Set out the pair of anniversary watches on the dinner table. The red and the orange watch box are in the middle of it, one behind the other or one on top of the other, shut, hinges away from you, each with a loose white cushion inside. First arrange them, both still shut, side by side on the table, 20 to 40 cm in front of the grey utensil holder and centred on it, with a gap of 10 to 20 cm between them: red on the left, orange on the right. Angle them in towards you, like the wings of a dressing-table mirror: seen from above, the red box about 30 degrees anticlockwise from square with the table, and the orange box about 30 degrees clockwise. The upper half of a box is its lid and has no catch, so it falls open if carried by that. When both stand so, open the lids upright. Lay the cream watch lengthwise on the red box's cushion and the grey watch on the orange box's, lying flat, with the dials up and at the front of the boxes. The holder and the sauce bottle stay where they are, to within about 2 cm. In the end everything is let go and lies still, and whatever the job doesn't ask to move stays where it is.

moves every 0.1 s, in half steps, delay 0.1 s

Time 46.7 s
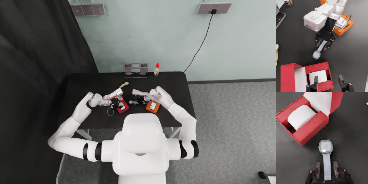C560 R496804394439579510516500599032e585739327 L467768375558577528543500410048e382724293

hold
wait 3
R504470499
R510440500
R508450504
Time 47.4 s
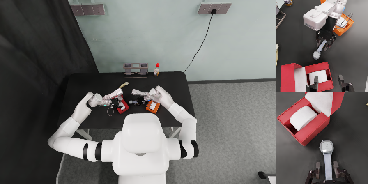C560 R497801394439579509516501599033e586738327 L467768375558577528543500410048e382724293

R517456517503506503500 L513512510498504501500
R529452526501512502500 L525524518500506503500
R527460527501510502500 L525518515
R527460527503510503516 L525518515498506501508
